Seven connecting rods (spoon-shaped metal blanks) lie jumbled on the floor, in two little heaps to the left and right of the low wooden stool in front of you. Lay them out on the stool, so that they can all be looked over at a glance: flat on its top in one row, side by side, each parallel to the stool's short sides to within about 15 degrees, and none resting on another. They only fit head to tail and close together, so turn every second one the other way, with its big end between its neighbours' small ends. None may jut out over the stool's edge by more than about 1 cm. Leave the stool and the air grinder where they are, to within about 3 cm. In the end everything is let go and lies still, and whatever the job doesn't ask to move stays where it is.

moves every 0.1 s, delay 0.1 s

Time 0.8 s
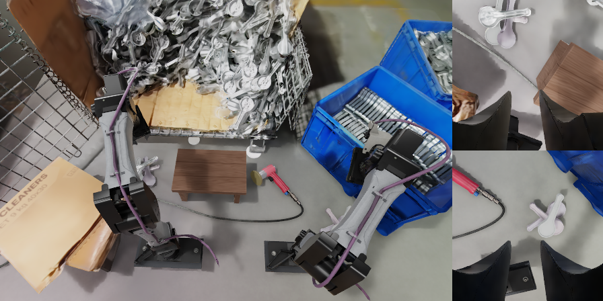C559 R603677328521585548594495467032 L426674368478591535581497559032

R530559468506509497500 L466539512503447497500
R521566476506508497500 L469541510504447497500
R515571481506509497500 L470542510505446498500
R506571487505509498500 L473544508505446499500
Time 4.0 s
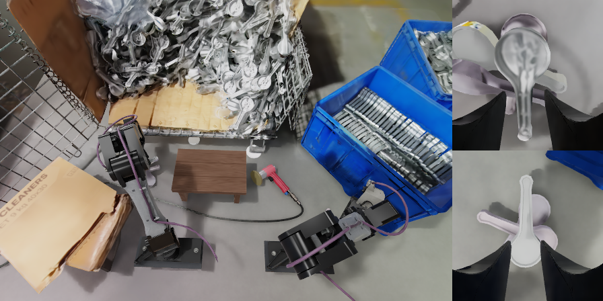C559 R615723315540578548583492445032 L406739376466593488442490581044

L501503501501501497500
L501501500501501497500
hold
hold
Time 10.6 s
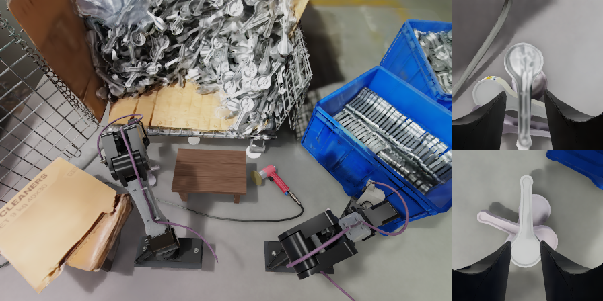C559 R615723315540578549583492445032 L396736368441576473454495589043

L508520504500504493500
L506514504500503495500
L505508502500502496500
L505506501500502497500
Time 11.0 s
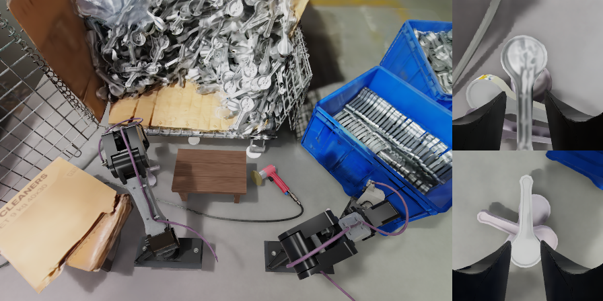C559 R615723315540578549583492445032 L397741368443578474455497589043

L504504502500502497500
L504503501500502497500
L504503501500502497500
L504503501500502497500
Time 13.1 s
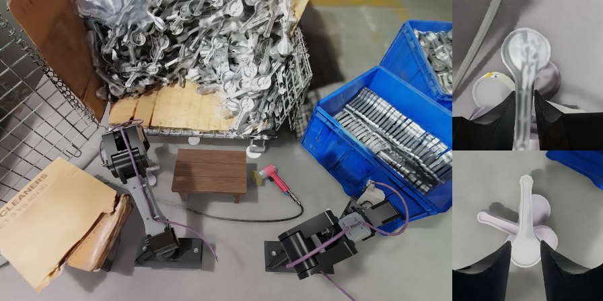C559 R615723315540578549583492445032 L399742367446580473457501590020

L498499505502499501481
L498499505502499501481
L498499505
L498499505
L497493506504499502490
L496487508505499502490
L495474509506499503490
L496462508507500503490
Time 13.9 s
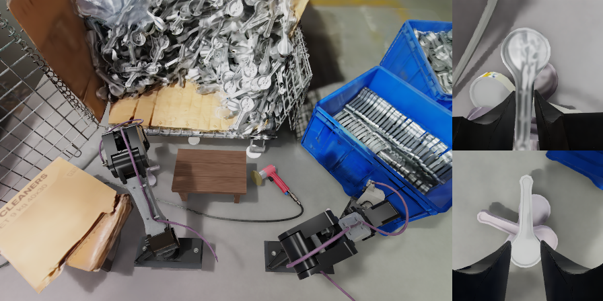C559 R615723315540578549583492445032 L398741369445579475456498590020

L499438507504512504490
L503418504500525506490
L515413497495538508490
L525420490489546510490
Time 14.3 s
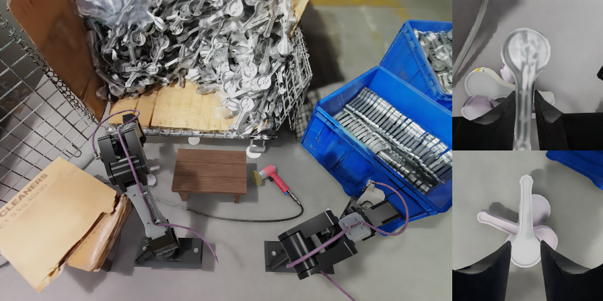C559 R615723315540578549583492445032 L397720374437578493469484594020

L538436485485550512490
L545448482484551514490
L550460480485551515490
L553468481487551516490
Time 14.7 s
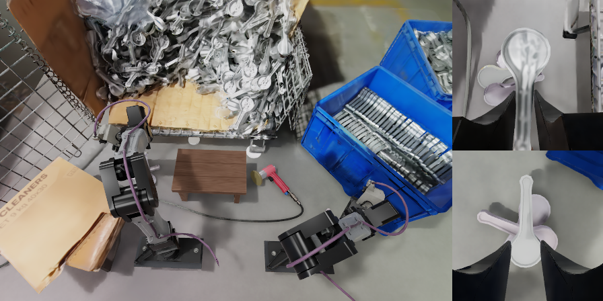C559 R615723315540578549583492445032 L410700373431568525519484597020

L556477482489551516490
L559484482490551516490
L562491482492551516490
L564496484495551516490
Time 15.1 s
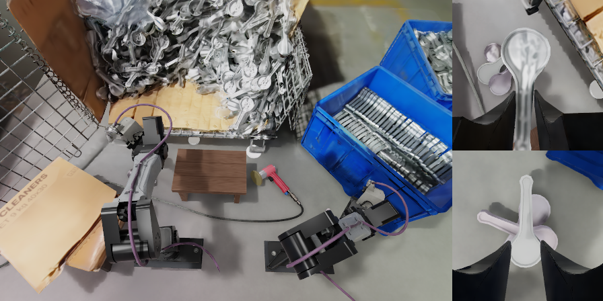C559 R615723315540578549583492445032 L429691369442557558565489575020

L567502484497551515490
L571507484499551515490
L574517484501550513490
L577524484502549512490
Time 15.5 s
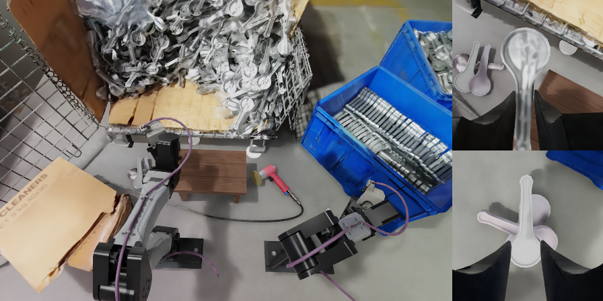C559 R615723315540578549583492445032 L452690366473546585594493534020

L557532485500538511490
L537534487498528509490
L517526490497517508490
L510516492497512507490
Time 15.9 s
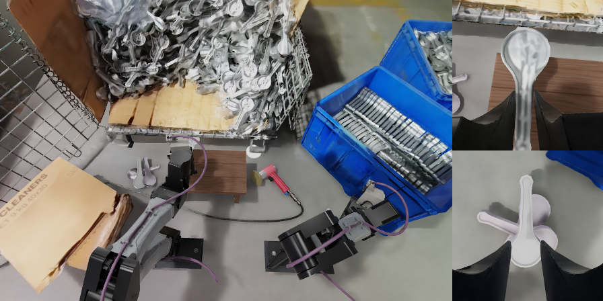C559 R615723315540578549583492445031 L465698363496541591600497505020

L508510493497509506490
L506508494497507505490
L505508494497506504490
L504508494497505504490
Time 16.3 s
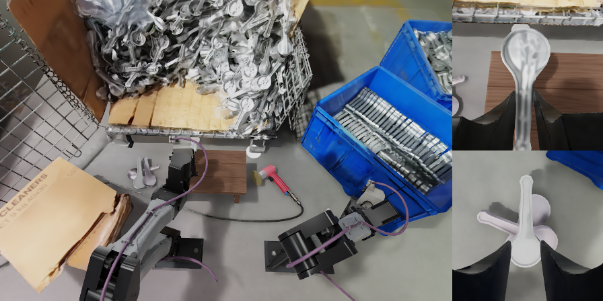C559 R615723315540578549583492445031 L466698363499542591600499502020

L504507495497504503490
L502505496498503502490
L501502498
hold
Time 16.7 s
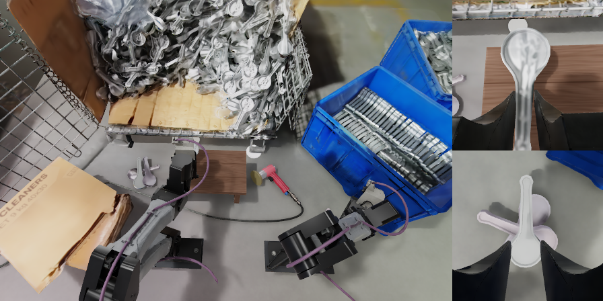C559 R615723315540578549583492445031 L467700362501544590600502498020

hold
hold
R504513502500500504512 L499506497498497500490
R508525505501501507512 L498513495495494500490
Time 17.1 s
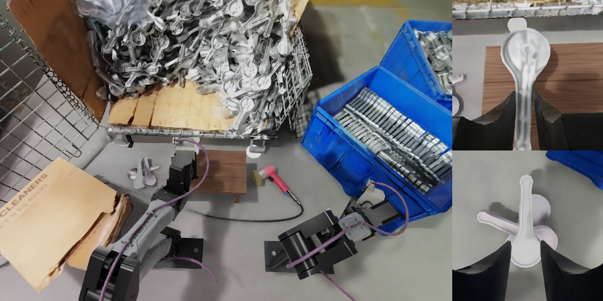C559 R616723316541577549583492444035 L467700361502544590600502497020

R505537505501501511508 L497519495493494501490
R501539504501500512500 L495521497492494502490
R498533503501500510500 L494518498494495502490
R497527502500500508500 L495514498495496501490
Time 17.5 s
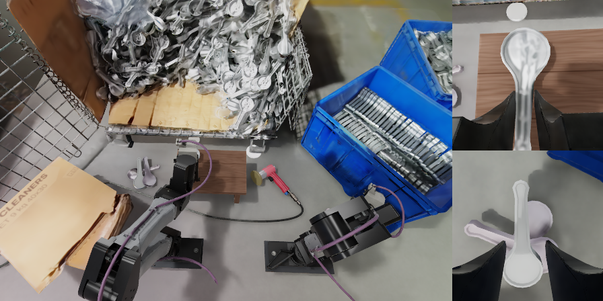C559 R618735317533581549583500444043 L467706360499551586600505498020

R498518503500499505500 L496509499497496500490
R498514503500499504500 L496506500498496500490
R499508503 L496504500499496500490
R499505502 L496503500499496500490
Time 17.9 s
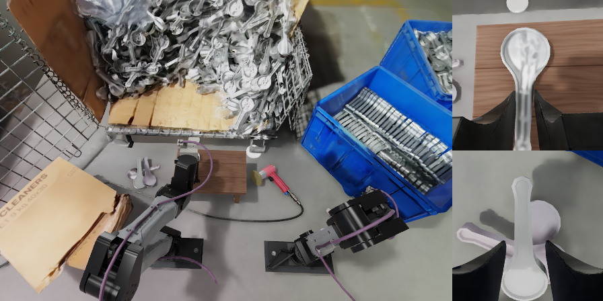C559 R618740317530582549583503444043 L467708359498553585600506499020

R499503502 L496502500499496500490
R499502502 L497502500500497500490
R499503501 L497501501500497499490
R499503502 L498501501
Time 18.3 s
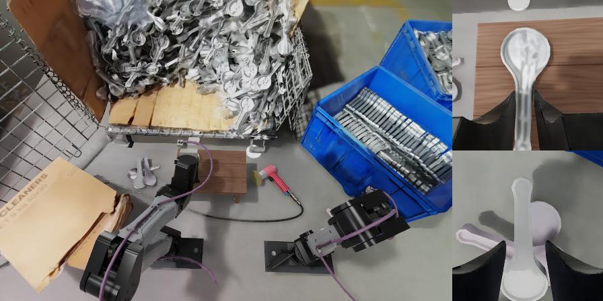C559 R618740317530582549583503445043 L467709359497554584600506500020

R499502502
R501500501
R502499501
R502499501
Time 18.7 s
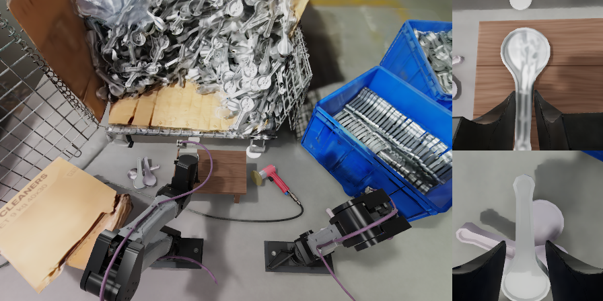C559 R617741317529582549583504445043 L466709359496554584600505501020

R502499501
R502499501
R502499501
R502499501500501500460 L499500500500500500514
R501499500500501500460 L500500500500500500512
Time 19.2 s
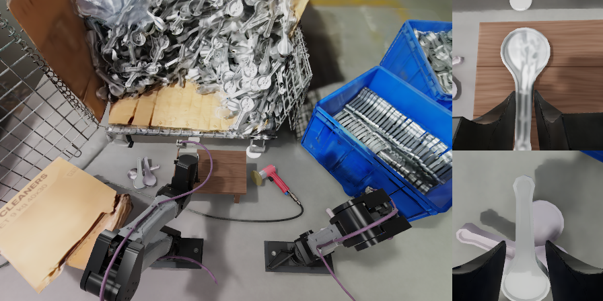C559 R618740317529582549583504445024 L466709359496554584600505501021

R501499500500501500477 L500500500500500500510
R500500500500500500481
R500500500500500500481
R501500500500500500481
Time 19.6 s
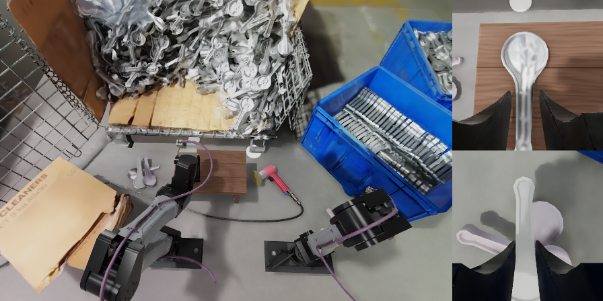C559 R618740317529582550583504444020 L467709359496553584600505501032

R501500500 L500497500501500500500
R500500500 L500494500502500500500
R502493501500500498490 L501483502506500498500
R504487502501500496490 L501475503510500497500
R506474503503500492490 L501467502513500496500
R508463504504500489490 L500464501514500495500
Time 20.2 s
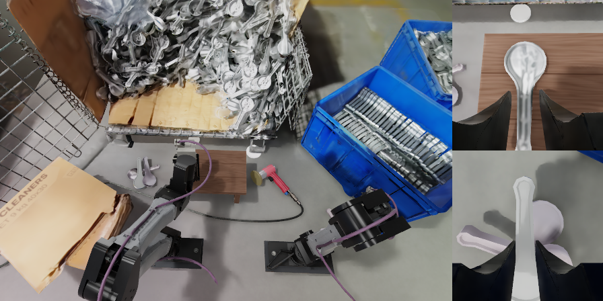C559 R618738318530581550583503444020 L467701361497545589600502502032

R500451504503500491490 L478473505505499499500
R490444503501500495490 L456484509496498502500
R473440507501500495490 L438492515488498506500
R461439512502501493490 L436494521486502507500
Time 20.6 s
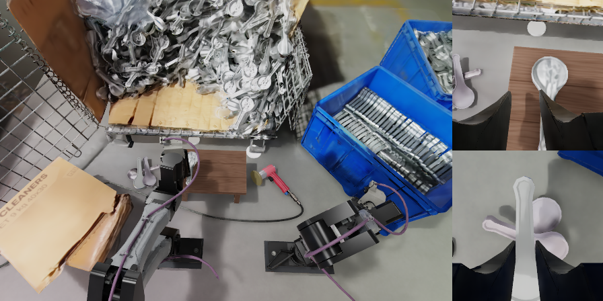C559 R612722318532580551584501446020 L452696362487546588599501514032

R445451514502499495490 L436504522483505509500
R440461515501498498490 L436511522482506510500
R442472515500496500490 L439523520481506510500
R445477515500495501490 L439529521482504511500
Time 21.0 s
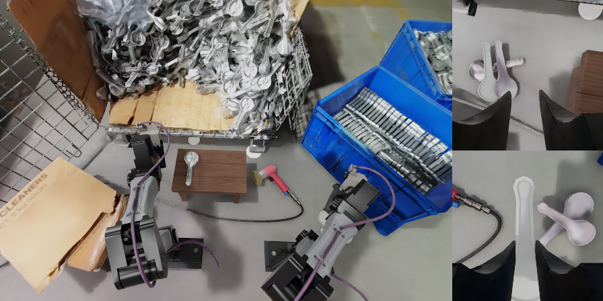C559 R589708325524579556591501459020 L428704368479565573598512517032

R447481516500494502490 L450544516483503511500
R447484517500493502490 L459554514485502512500
R442486521499491503490 L474547508489501510500
R436488524498489503490 L482537504491500508500
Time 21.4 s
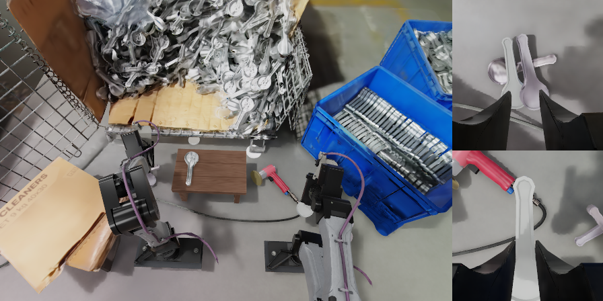C559 R566703332508580559598504480020 L416723372474576560596523513032

R433490528498489503490 L488516503496500506500
R431490533499490503490 L493506502498501504500
R431491537500495502490 L495499503
R431493538501498501490 L497498503
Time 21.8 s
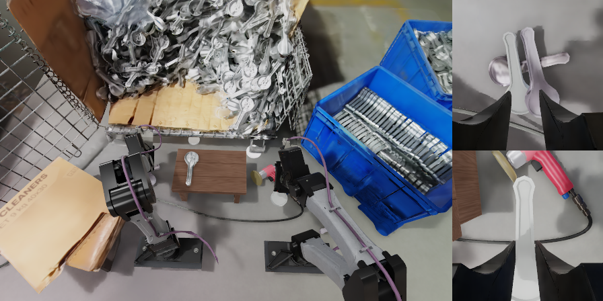C559 R541702342494585553600508500020 L414727372470577557595527513032

R433493540503503500490 L497499503
R435494542504505500490 L498499503
R450497536504506499490 L498499503
R465500529504506499490 L498498503
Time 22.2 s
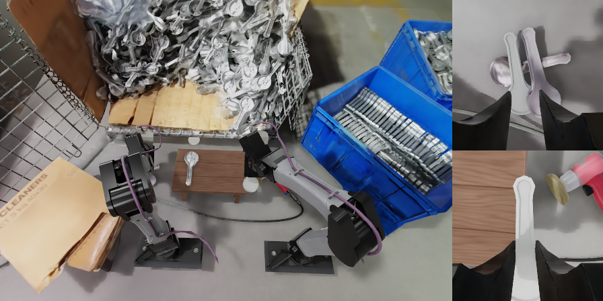C559 R518702355492585552600509502020 L413728372470577557595528512032

R484499518504506499490 L498498503
R494496511504504499490 L498498503
R500494506504503499490 L499498502
R500494505504502499490 L499499501
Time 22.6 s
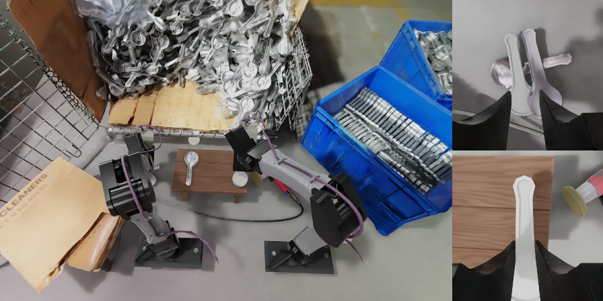C559 R514703358493585552600509499020 L413727372470576557595529511032

R501495505504502498490
R501495505504501498490
R500495504503501499490
R500496503
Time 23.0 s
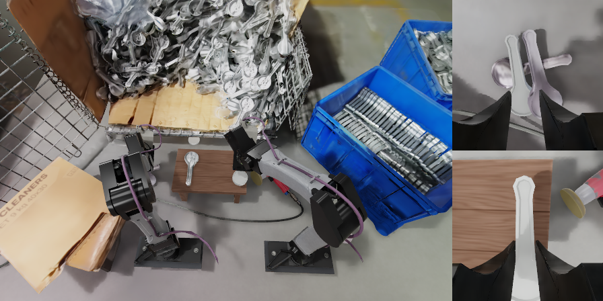C559 R514703359495584554600508498020 L413727372470576557595529511032

R500498501
hold
hold
hold
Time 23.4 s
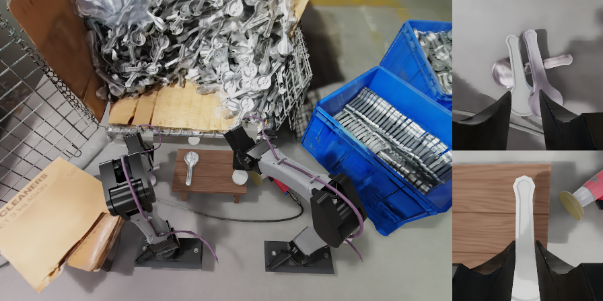C559 R514702360495583555600507497020 L413727372470576557595529511032

R501507501498501499490 L501512503497495506512
R502514503496501497490 L502525505494491512512
R502520502495501496490 L502536502492488516507
R503523500494501495490 L502538498493486518500
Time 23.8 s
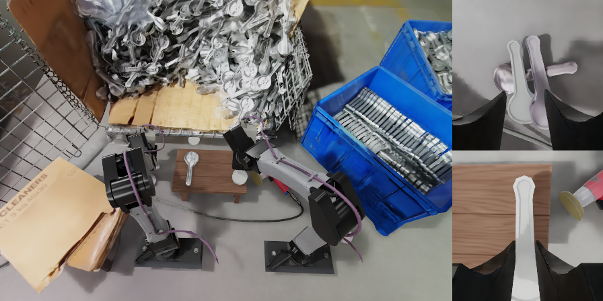C559 R514705360497585553600505497020 L413734375461574554591538514043

R504519499495501496490 L497530495496488513500
R504516500496501497490 L496524492497491508500
R504511500497501498490 L496515493499494504500
R503508500498501498490 L498512495499496502500
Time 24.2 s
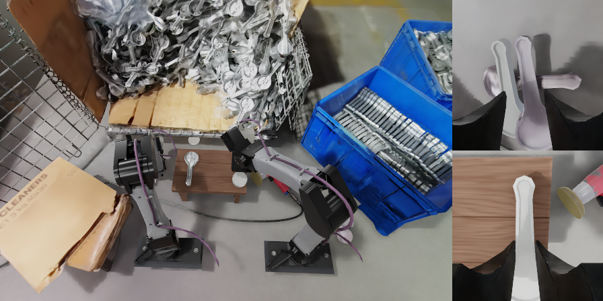C559 R514709360500587549600502497020 L411743376448570549585549520043

R503506500 L501508495499497500500
R503505500 L502505496
R503505500 L503502498
R503505500 L503502498
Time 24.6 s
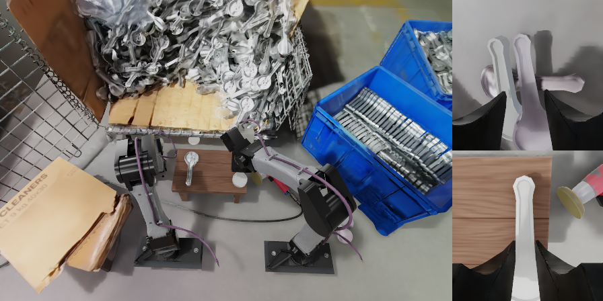C559 R514710360500587549600502496020 L411744375448570548585549520043

R503504500 L503501498
R503503500 L503502498
R502503500 L502502498
R502503499 L502502498
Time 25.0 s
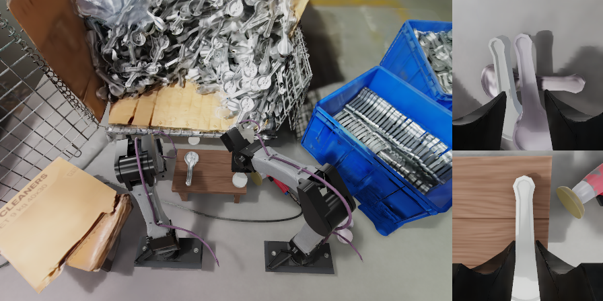C559 R514710360501587549600502496020 L411744375447570547584549522043

R501503499 L502501498
R501502499 L502501499
R501502499 L502501499
R501502499 L502501499
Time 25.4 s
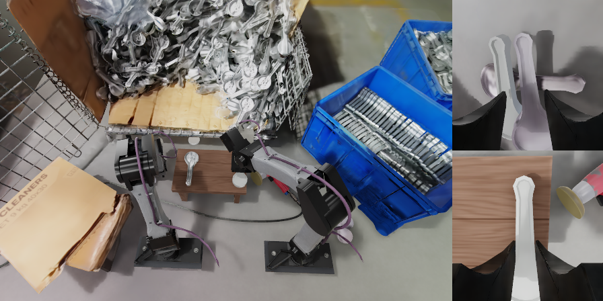C559 R514711360501587549600501496020 L411744375447570547584549522043

R501502499 L501501498
R501502499 L501501498
R501502499 L501501498
R501502499 L501501498
R501502499
R501501499
R501501499
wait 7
R501501499499500500514 L500500500500500501460
R501501499499500500512 L500499500500500501460
R500501499499500500510 L499499500500500501478
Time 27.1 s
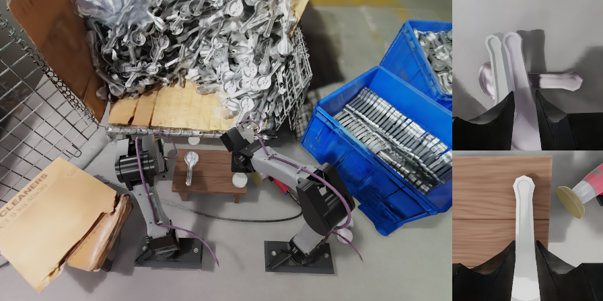C559 R514711360501588548600501496031 L412745374447571547584549521021

L498499501500500500481
L498499501501500500480
L498499502501500501480
R500496500501500501500 L498499502
R500492501502500502500 L498499501
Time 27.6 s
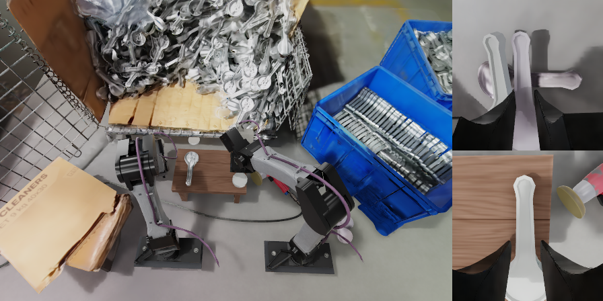C559 R514711360501588548600501496031 L412745374447570547584549522021

R499482502504500504500 L497493502501500501490
R498472502507500506500 L497488505503500501490
R497460503510500508500 L497475507504500501490
R495451504513499510500 L497462508506500502490
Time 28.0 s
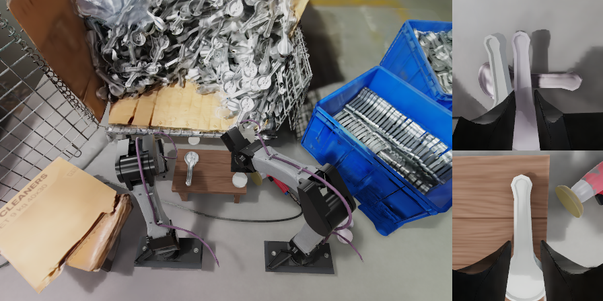C559 R514707360499586551600503496031 L412744374447571546585549521021

R519465492509511508500 L499439510507502499490
R543481481505523506500 L502424510507504496490
R560499474501536505500 L510414512509506492490
R562505475501543506500 L516408517513508490490
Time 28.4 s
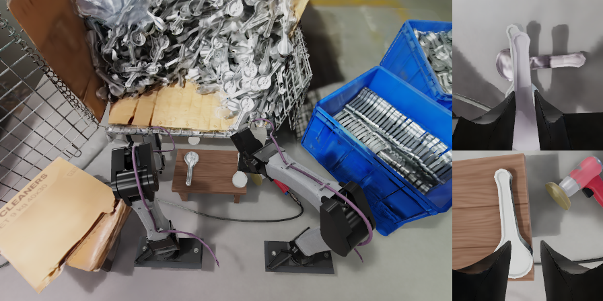C559 R526702353505585553598507479031 L414727371451574545587546518021

R558507477502547507500 L532413514513509487490
R554507479504549508500 L544421511513509485490
R551507482505550508500 L559435507512509483490
R549507483506550508500 L571444506512510481490
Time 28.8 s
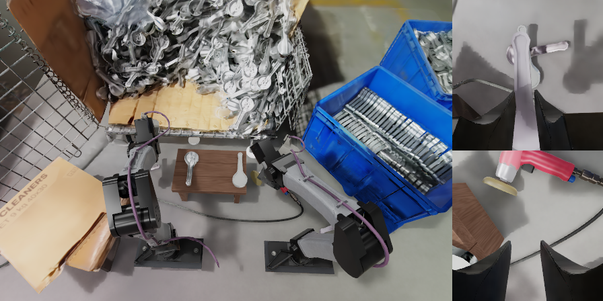C559 R545707343527587541576507435031 L424704370464578551593535513021

R548508483506549508500 L578457502511510480490
R547508483507549507500 L581464500511508480490
R546508482507548507500 L583474496510507480490
R545509482508548506500 L584480494509506480490
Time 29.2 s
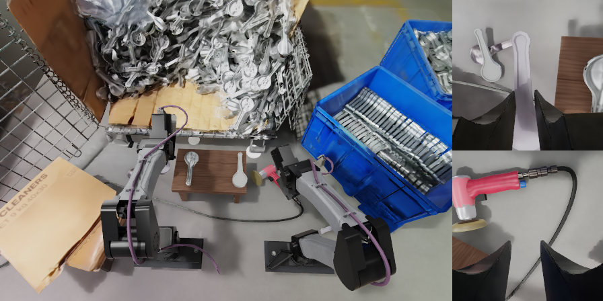C559 R562711335539589523533510406031 L449696367484580558598519502021

R546510481508547506500 L580493491507504481490
R546511481508546505500 L575506487504503482490
R546512479508545505500 L554518488502501485490
R545513478508544505500 L533520492501499489490
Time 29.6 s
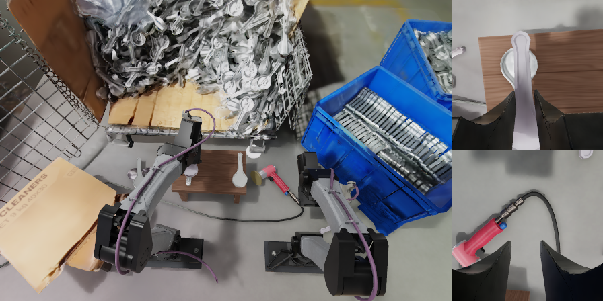C559 R579716327543590503480514403031 L474697364502578563600503493021

R547514479509543504500 L515512495500497493490
R549515479510542504500 L508505497500498495490
R552519477509540503500 L505500499501498497490
R553523474507538503500 L504499500
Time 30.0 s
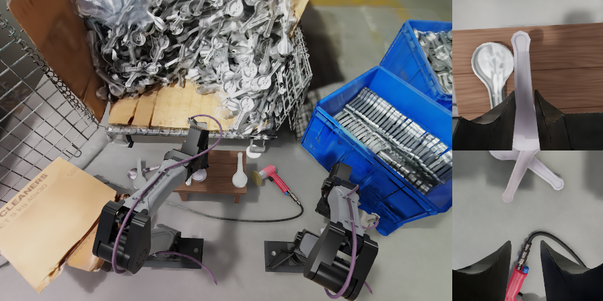C559 R598721318539591490433521428031 L477701363504577563600499496021

R540523479505528503500 L504499499
R527521485504519503500 L503498500
R512512495503508502500 L502498500
R503505500503503501500
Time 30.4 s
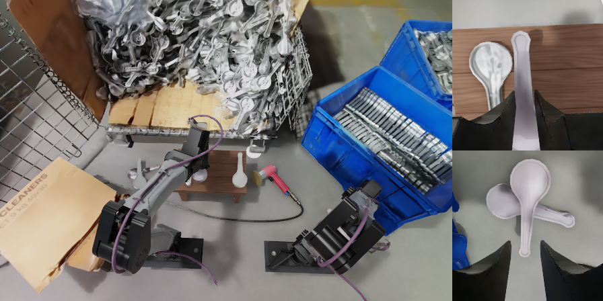C559 R610728311532593481415520451031 L477701362504577563600498496021

R500501503
R501500503
R501499503
R501499504
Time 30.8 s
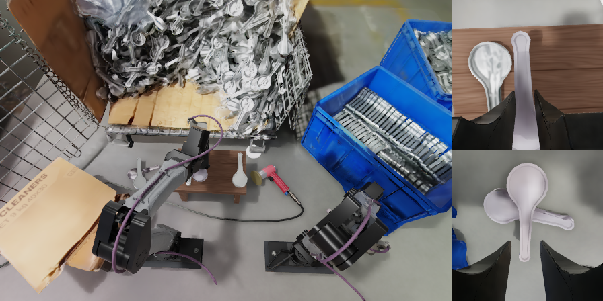C559 R610729311532593482415520452031 L477701362504577563600498497021

R501499503
R501499502
R501498502
R501498501
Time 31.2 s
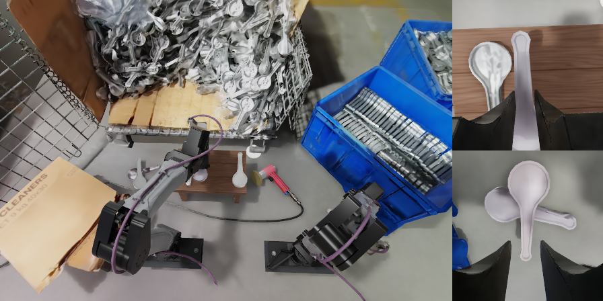C559 R610729312532593483415521452031 L477700362504577564600498497021

hold
hold
hold
hold
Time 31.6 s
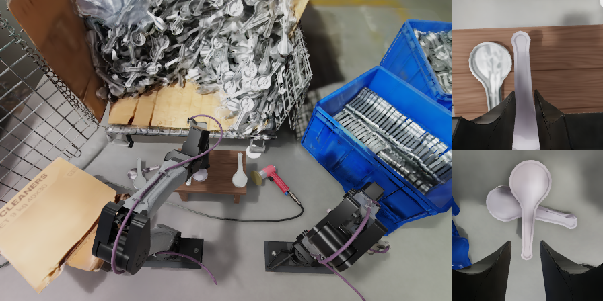C559 R610728312532593484415521452031 L477700362504577564600498497021

R503512500502500504512 L501510500496501501490
R506524500504500509512 L502519499493501502490
R502535498503499514507 L502526499491501503490
R495538499504497516500 L501527498490501503490
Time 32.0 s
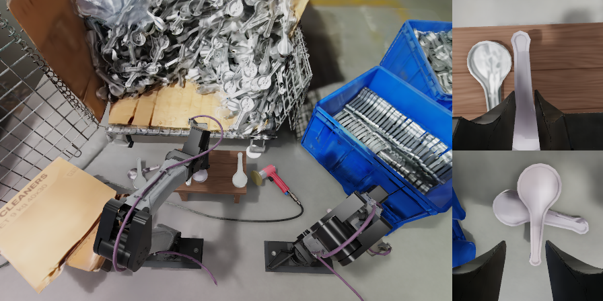C559 R614734312528595487413520455043 L478704362503580560600499496021

R494532502503497512500 L500521498492500502490
R493527502501497510500 L500516498494500502490
R493521501500498507500 L500511498495500501490
R496516500499499505500 L500509499496500501490
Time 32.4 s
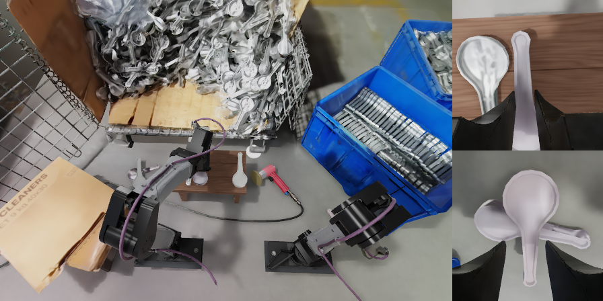C559 R613742312520598490413513453043 L477709362501583556600501496021

R497510500499499503500 L497507499497500501490
R497507499 L493506500
R498504500 L493505500
R497504499 L495505499
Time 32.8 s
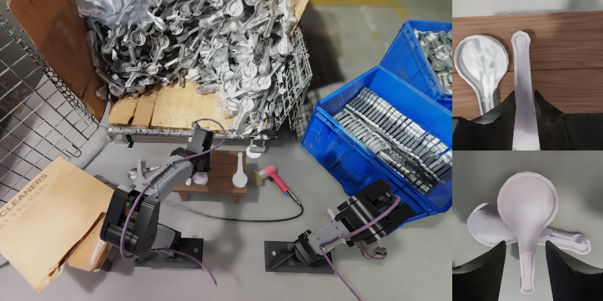C559 R613744312519598490413512453043 L478709361501584555600501496021

R497504499 L495505500
R497504499 L495505499
R498503500 L495505500
R499502500 L495505500
